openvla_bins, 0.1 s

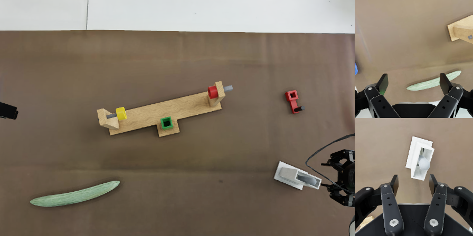R 429 165 657, -1 17 98, -14 97 -17, 54. L -428 -13 541, -4 18 98, 99 17 1, 87. Camera 877, 1 -14 -99

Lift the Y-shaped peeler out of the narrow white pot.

128 131 130 128 129 134 158 128 128 128 128 128 128 254
